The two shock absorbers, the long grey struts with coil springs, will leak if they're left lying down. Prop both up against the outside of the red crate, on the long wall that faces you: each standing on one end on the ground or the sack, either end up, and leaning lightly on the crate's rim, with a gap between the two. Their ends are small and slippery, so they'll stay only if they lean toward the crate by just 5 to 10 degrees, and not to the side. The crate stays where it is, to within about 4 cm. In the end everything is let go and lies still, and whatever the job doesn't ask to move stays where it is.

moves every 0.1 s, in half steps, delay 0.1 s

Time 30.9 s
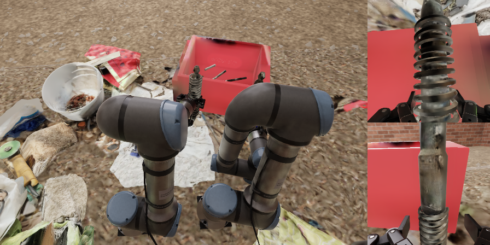C556 R583702401511534594599502488088 L514700429530544585406501533065

R526482490500492500500 L515456473506506498490
R527484492500492500500 L526462474506506498490
R525484493500492500500 L533468476506506498490
R525486493500494500500 L540472478504506499490
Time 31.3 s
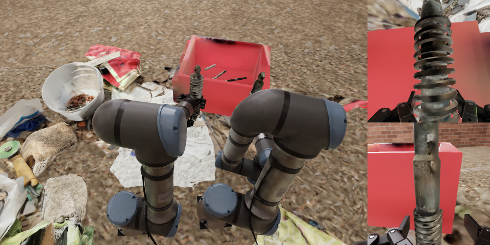C556 R586700400508534594600502491088 L516696426533543584407501536065

R523486493500494500500 L544476479504506499490
R521488494 L541480482504504499490
R522488496500494500500 L542480486504504499490
R522488496500494500500 L544482487504504499490
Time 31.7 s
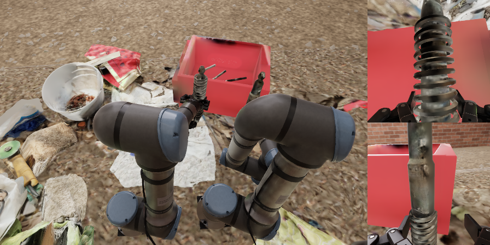C556 R589698399505534594600502493088 L520695424534542584407501537065

R522488496500494500500 L547484489504504499490
R522488496500494500500 L549486490503504497490
R521488494500494500500 L545488491
R515492496 L545490491503504497490
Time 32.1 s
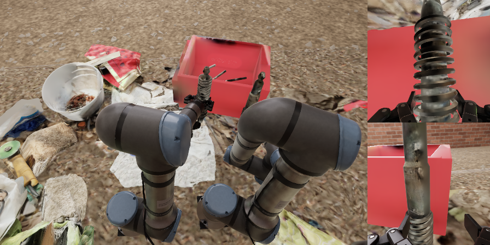C556 R591697399503534594600502496088 L526694422536542584408501539065

R510494497 L543488492
R506496498 L543488490
L541486490506504498490
L537488491
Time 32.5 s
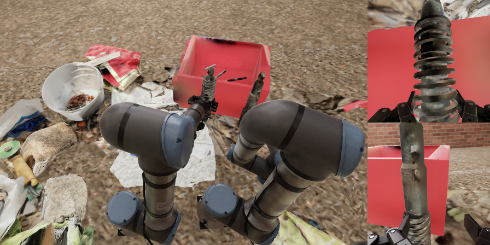C556 R592696398502534594600502497088 L531694421537542583408501540065

L536488494
L530488496
L528488496
L526488497
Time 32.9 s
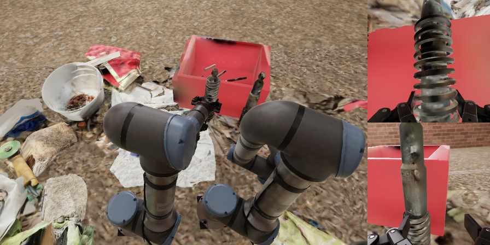C556 R593696398502534594600502497088 L534694420538541583409501541065

L524488495
L522488496504502499490
L520488496
L518488497
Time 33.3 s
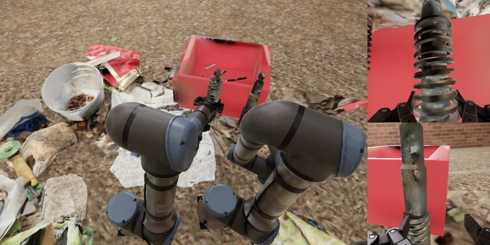C556 R593696398502534594600502497088 L537694419538540583409501541065

L516488497
L516488497
L514488498
L515488500
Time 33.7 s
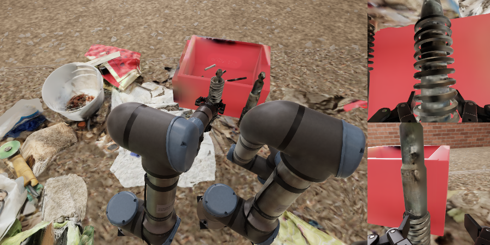C556 R593696398502534594600502497088 L538694419538540583409501542065

L513488501
L513488501501502498490
L510490499
L510490499
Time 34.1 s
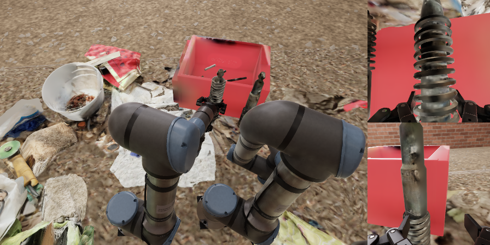C556 R593696398502534594600502497088 L540694419539540583409501542065

L512490499
L512490499
L512490499
L510490499
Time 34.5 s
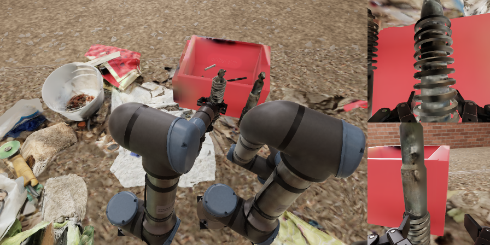C556 R593696398502534594600502497088 L541694418539540583409501542065

L510490499
L510490499
L508490500
L506490500
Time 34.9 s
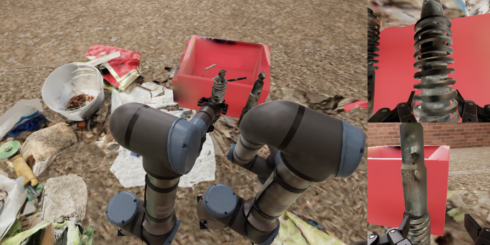C556 R593696398502534594600502497088 L541694418539540583409501542065

L504490501
L504490501
L502490501
L502490501
L501492502
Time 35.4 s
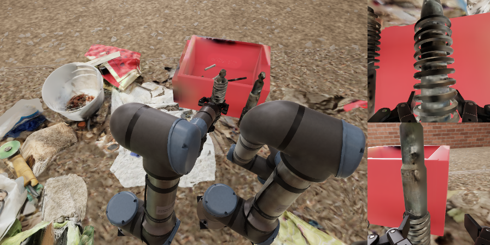C556 R593696398502534594600502497088 L542694418539540583409501542065

L501494502
L500496500
hold
hold
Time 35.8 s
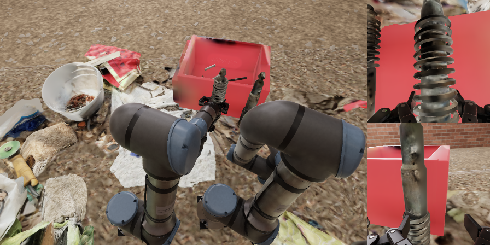C556 R593696398502534594600502497088 L542693418540539583409501542065

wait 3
L501508504
L500514506498502501490
L501518510
L501522512496502501490
L501518510
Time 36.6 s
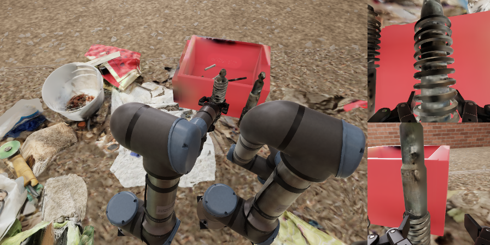C556 R593696398502534594600502497088 L542694419540539583410502543065

L501516510
L501518510496500501490
L501518510
L501518510494500502490
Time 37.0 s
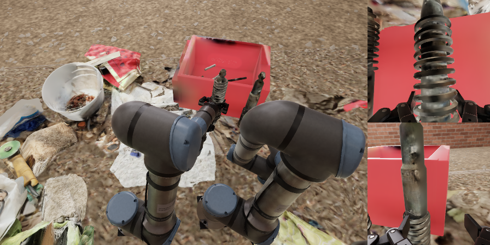C556 R593696398502534594600502497088 L542695420540540582410502543065

L501516510
L501516510
L500514508
L500514508
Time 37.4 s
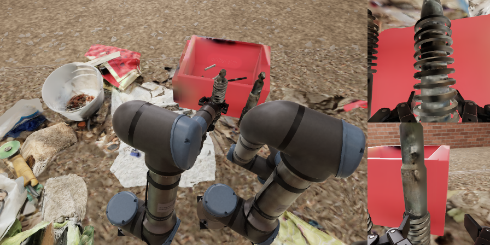C556 R593696398502534594600502497088 L543697420540542582410502543065

L502512506
L502512506
L502510506496500501490
L502510506
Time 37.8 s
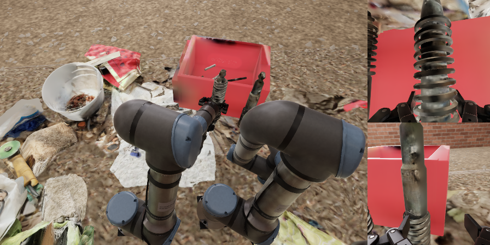C556 R593696398502534594600502497088 L543698421540542581410502543065

L500510506
L500512506
L500512506
L500512506
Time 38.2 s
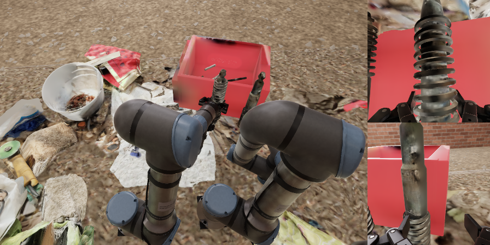C556 R593696398502534594600502497088 L543699421540543581410502543065

L500510506496500501490
L500508506
L502506506
L502506506496500501523
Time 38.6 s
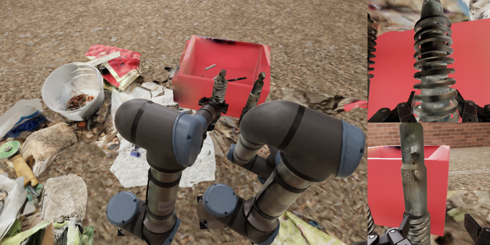C556 R593696398502534594600502497088 L543700422540544580410503543065

L501504504498500501523
L501502504498500501523
L499502502498500501523
L499502502498500501520
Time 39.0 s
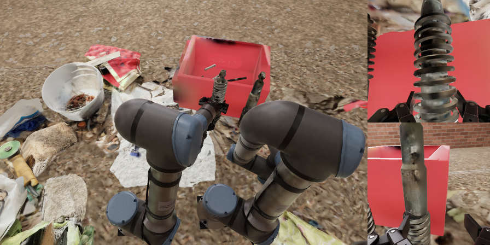C556 R593696398502534594600502497088 L543699422540544580410503543082

L498508501498500501505
L498506501
L500504500
L500504500
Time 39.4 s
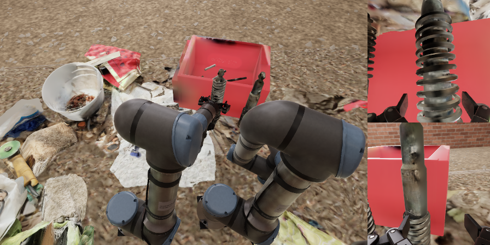C556 R593696398502534594600502497088 L543699423540545580410503543087

L500504500
hold
hold
hold
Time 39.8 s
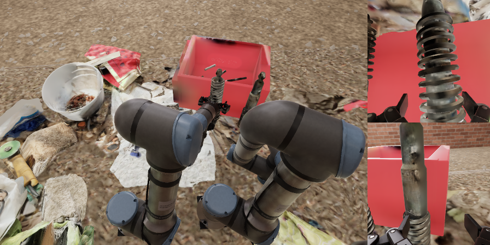C556 R593696398502534594600502497088 L543700423540545580410503543087

hold
hold
hold
hold
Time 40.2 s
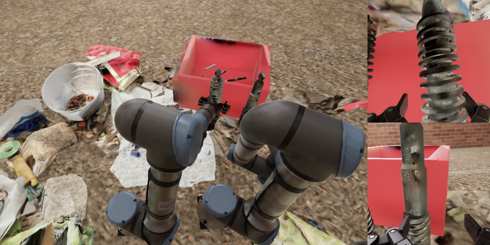C556 R593696398502534594600502497088 L543700423540545580410503543087

L506500498
L510500497
L510500497
L513500496
L513500496
L513500496
L513502496
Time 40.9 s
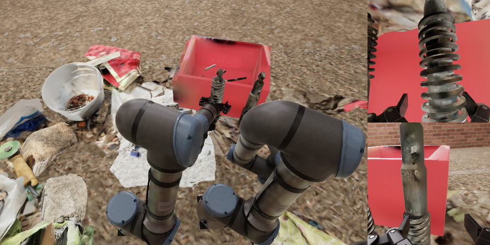C556 R593696398502534594600502497088 L544700422540545580410503543087

L513502496
L512502497
L510502499
L510502499
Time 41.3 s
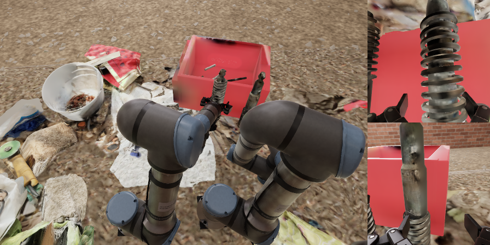C556 R593696398502534594600502497088 L546700422540545580410503543087

L508502500
L506502498
L506502498
hold
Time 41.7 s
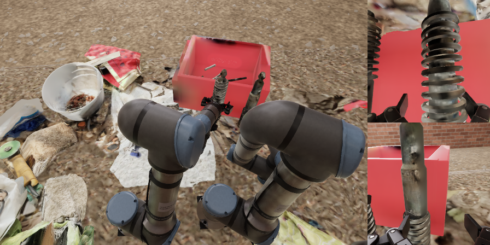C556 R593696398502534594600502497088 L547700422540545580410503543087

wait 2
L500500500
L496500501
L494500502
L492500502
L490498503
L490498501
L490498501
L490496501
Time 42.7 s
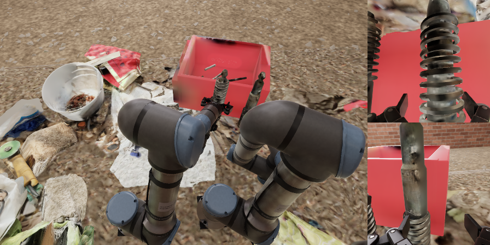C556 R593696398502534594600502497088 L546700422540545580410503543087

L490496503
L492496502
L494496502
L496496501
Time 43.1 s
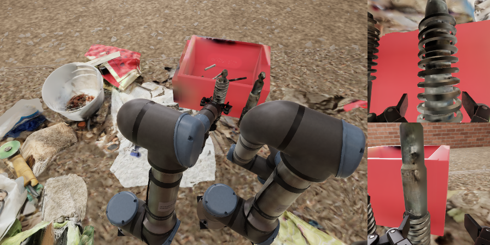C556 R593696398502534594600502497088 L545701422540545580410503543087

L496496501
L498496501
hold
hold
hold
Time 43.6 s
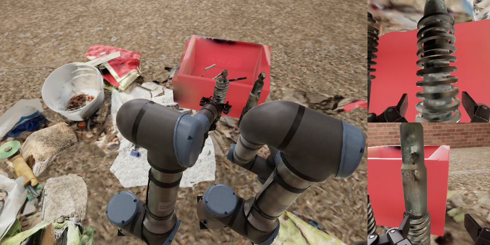C556 R593696398502534594600502497088 L545700422540545580410503543087

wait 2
L495496489
L490490480
L485486471
L484484467
L481482464
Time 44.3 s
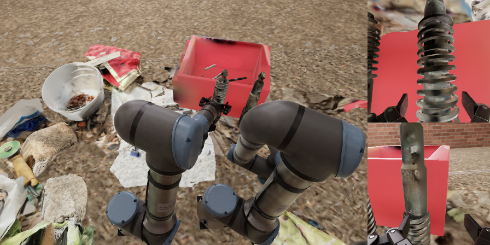C556 R593696398502534594600502497088 L544699420540545580410503543087

L481480464
L481480462
L481480464
L485486471
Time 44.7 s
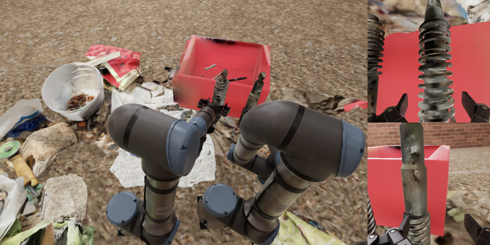C556 R593696398502534594600502497088 L542696415540545580410503543087

L484484473
L483480476
L480476474
L480474474
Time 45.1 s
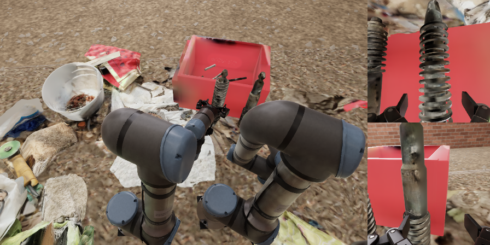C556 R593696398502534594600502497088 L540694412540545580410503543087

L479470477
L477468479
L476466480
L476466482
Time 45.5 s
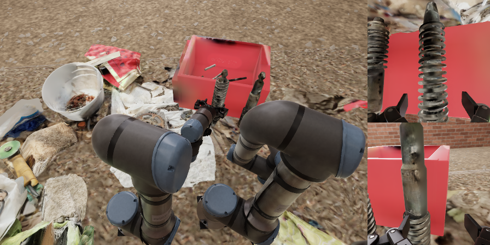C556 R593696398502534594600502497088 L537690409540545580410503543087

L482474487
L487484491
L493492496
L495498497
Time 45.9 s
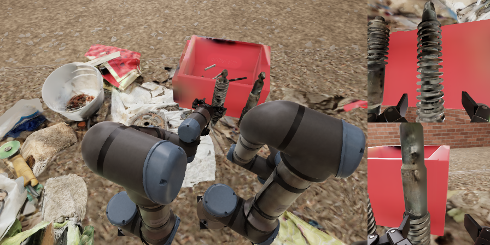C556 R593696398502534594600502497088 L535687408540545580410503543087

hold
hold
hold
hold
